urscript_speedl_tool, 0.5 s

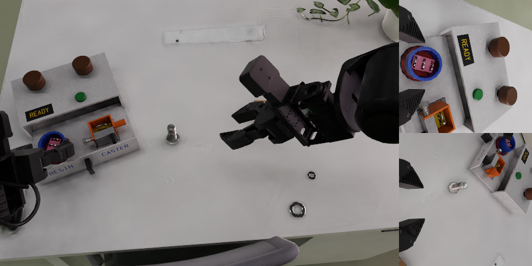R 71 646 355, -50 81 29, 51 0 86, 49. L -338 693 330, -7 77 63, 99 -1 12, 73. Camera 767, 0 88 47, 100 0 0

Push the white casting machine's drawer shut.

speedl(in_tool([0.000, 0.000, 0.000, 0.00, 0.00, 0.00]), a=5) # right
rq_move(137) # right
speedl(in_tool([-0.023, 0.059, -0.052, -0.16, -0.04, 0.21]), a=5) # left
rq_move(228) # left
